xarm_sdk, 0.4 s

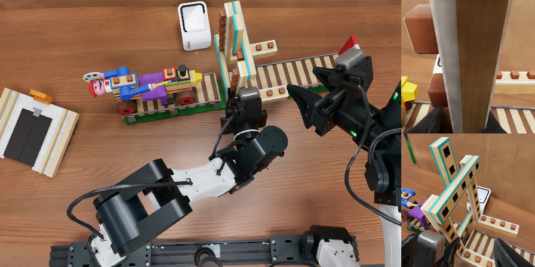R 288 -163 378, 76 57 -31, 58 -81 -9, 57. L 359 -67 189, 98 14 -13, 15 -99 8, 26. Camera 22 33 910, 31 -2 -95, -3 -100 1
right.set_servo_cartesian([288.3, -163.4, 378.5, -164.7, -71.1, 21.0])
right.set_gripper_position(472)
left.set_servo_cartesian([358.6, -67.1, 189.5, 147.4, -81.5, 40.8])
left.set_gripper_position(218)

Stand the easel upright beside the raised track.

right.set_servo_cartesian([288.3, -163.3, 378.5, -164.6, -71.1, 21.0])
right.set_gripper_position(476)
left.set_servo_cartesian([365.9, -63.9, 169.4, 157.7, -80.4, 30.2])
left.set_gripper_position(0)
